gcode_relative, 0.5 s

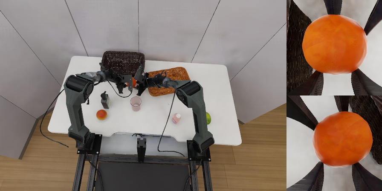R 382 58 64, 28 61 -74, 95 -28 13, 36. L 391 131 72, 35 -31 -88, -94 -10 -33, 36. Camera -189 -10 1021, 46 2 -89, 6 -100 1

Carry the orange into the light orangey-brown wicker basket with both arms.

T1 G91 G1 X-5.8 Y-10.0 Z15.1 A-0.5 B0.0 C0.4 S36.0
T2 G91 G1 X-7.0 Y-10.5 Z14.1 A-0.5 B0.0 C-0.1 S36.7
